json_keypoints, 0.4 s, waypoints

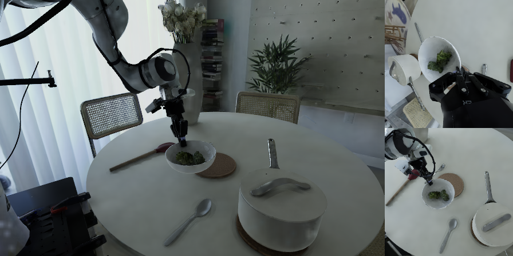R 573 75 103, -6 -45 -89, 12 88 -45, 9. Camera 173 -576 487, 52 76 -39, 82 -57 -1
{"arm": {"points": [579.8, 128.5, 209.9, 570.7, 62.1, 109.3, 574.3, 87.8, 96.3]}}

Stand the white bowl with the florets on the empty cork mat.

{"arm": {"points": [686.3, 149.0, 186.0, 677.1, 85.8, 83.9, 679.5, 103.5, 74.7]}}
